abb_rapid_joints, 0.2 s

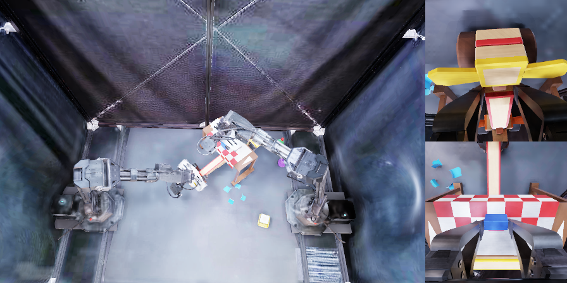R joints -33 21 -26 1 94 -71, 240 -76 211, -1 1 -100, 78 63 0, 31. L joints 14 14 22 28 29 132, 157 18 59, 32 -38 -87, 77 64 1, 31. Camera -228 6 1245, 42 -3 -91, 1 -100 3
T_ROB_R: MoveAbsJ [-32.5,21.0,-25.8,1.2,94.2,-70.8], vmax, fine, tool0;
T_ROB_R: g_MoveTo 31.5;
T_ROB_L: MoveAbsJ [13.6,14.1,22.0,27.5,29.1,132.0], vmax, fine, tool0;
T_ROB_L: g_MoveTo 31.1;

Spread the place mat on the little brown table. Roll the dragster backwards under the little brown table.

T_ROB_R: MoveAbsJ [-32.7,21.1,-25.6,1.2,94.3,-70.7], vmax, fine, tool0;
T_ROB_R: g_MoveTo 17.9;
T_ROB_L: g_MoveTo 18.0;
